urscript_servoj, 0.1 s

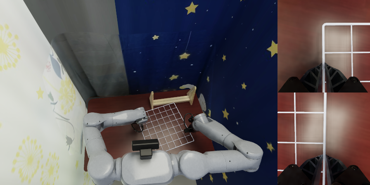R joints 15 0 -50 -111 91 50 -12, 289 -376 64, 12 3 -99, 26 -97 0, 4. L joints 17 -68 13 -95 -150 -6 74, 387 11 62, 22 6 -97, 26 -97 0, 4. Camera -111 34 1286, 54 -3 -84, -7 -100 -1
servoj([0.2668, -0.0029, -0.8706, -1.9299, 1.5876, 0.8724, -0.2103]) # right
rq_move(243) # right
servoj([0.2947, -1.1911, 0.2297, -1.6589, -2.6221, -0.1065, 1.2829]) # left
rq_move(243) # left

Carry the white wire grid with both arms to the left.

servoj([0.2638, 0.0013, -0.8737, -1.9653, 1.6328, 0.8644, -0.2716]) # right
rq_move(255) # right
servoj([0.2909, -1.1631, 0.2339, -1.6799, -2.6168, -0.0952, 1.2753]) # left
rq_move(255) # left
